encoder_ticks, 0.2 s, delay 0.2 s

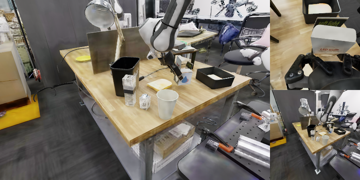R joints 17 35 -15 -115 -28 128 -41, 514 -83 77, -25 -53 -81, -91 42 1, 74. Camera 9 565 444, 71 -49 -50, -58 -82 -3
2246,2447,1874,738,1729,3506,1584,74

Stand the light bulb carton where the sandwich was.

2239,2460,1860,747,1623,3595,1491,34
